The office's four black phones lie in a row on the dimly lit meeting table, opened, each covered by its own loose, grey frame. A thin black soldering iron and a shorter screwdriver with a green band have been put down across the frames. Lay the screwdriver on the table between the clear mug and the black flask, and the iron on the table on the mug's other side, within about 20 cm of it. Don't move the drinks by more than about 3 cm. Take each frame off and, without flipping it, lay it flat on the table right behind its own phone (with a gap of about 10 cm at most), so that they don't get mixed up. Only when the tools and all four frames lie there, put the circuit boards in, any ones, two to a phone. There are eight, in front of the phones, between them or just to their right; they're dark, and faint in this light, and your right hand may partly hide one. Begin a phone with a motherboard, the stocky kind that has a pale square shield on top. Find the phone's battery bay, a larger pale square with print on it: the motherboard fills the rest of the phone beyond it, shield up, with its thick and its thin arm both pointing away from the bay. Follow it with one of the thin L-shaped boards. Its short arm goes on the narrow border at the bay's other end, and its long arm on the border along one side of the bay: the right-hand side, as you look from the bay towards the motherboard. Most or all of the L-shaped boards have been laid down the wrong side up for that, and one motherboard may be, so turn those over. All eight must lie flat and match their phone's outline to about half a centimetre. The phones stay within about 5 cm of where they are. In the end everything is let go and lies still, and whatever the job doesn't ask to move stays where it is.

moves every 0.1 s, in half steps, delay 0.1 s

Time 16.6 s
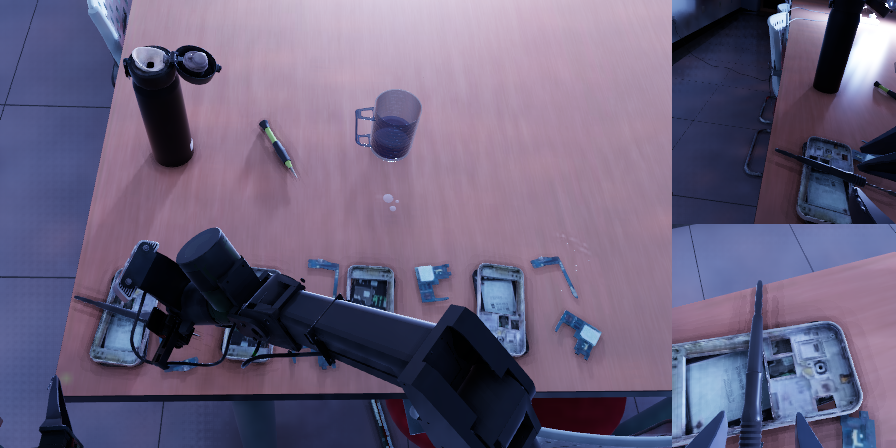C559 R449706337426563522530502595031 L422684304493514599599492508089

R490488483500492502500
R490488483500492502500
R494488487502494502500
R495490489
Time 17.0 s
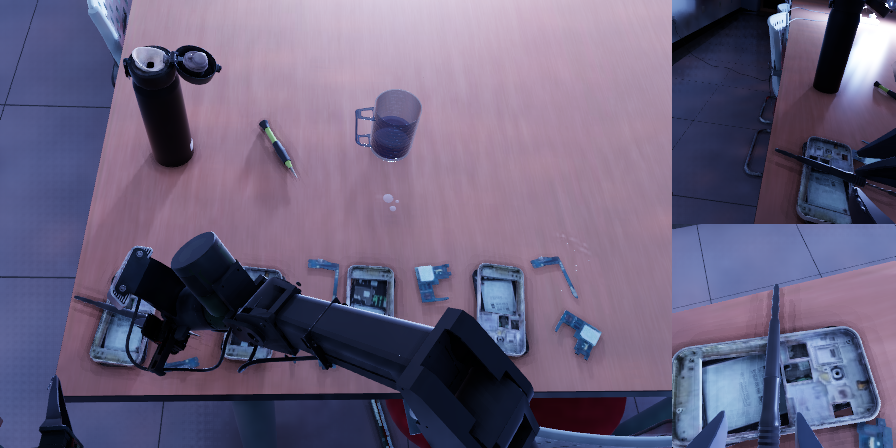C559 R447706334425563520527502596031 L422684304493514599599492508089

R499490494
R499490496
R498490498
R498488498
R498490498
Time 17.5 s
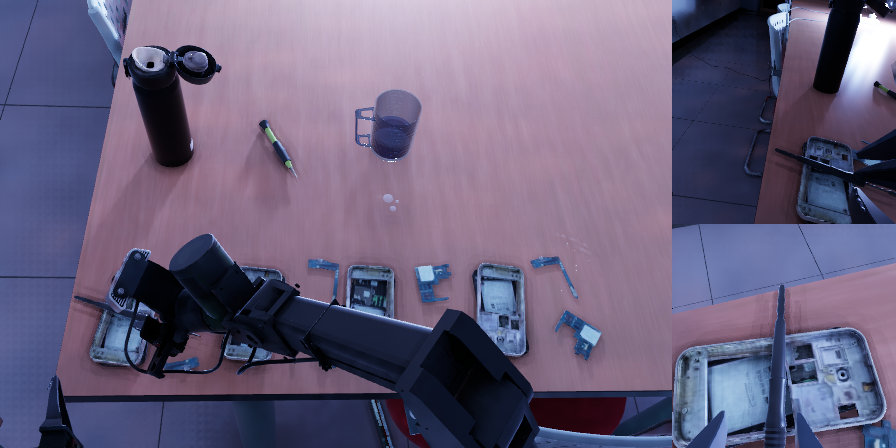C559 R447705334425563520526501596031 L422684304493514599599492508089

R498494498
hold
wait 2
R485514508
R467526518500504500500
